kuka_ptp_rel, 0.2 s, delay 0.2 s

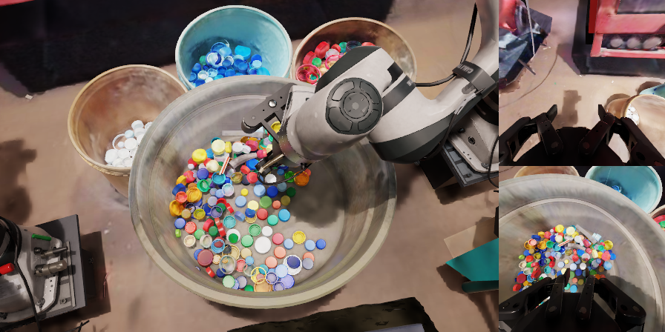R joints 78 15 20 -113 -31 128 94, -17 -7 427, 31 13 -94, 39 -92 0, 38. L joints 9 -64 3 -164 -1 128 10, 348 691 596, 48 3 -88, 2 -100 -3, 89. Camera -312 135 1101, 40 -12 -91, -29 -96 0

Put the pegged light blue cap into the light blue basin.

R: PTP_REL {A1 0.77, A2 3.56, A3 -0.92, A4 1.35, A5 -2.04, A6 1.65, A7 1.72}
R: GRIP(38.0)
L: GRIP(89.2)
